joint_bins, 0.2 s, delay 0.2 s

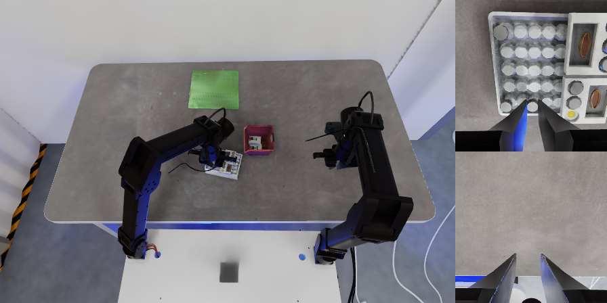R joints -6 85 75 -79 0 -8, 250 -336 149, 0 0 -100, 2 -100 0, 24. L joints -37 116 87 -60 -1 -27, 300 68 39, 0 0 -100, -19 -98 0, 11. Camera -158 -19 968, 49 3 -87, 3 -100 -2

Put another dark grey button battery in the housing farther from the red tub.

128 128 128 128 128 128 64 124 128 137 120 128 124 14
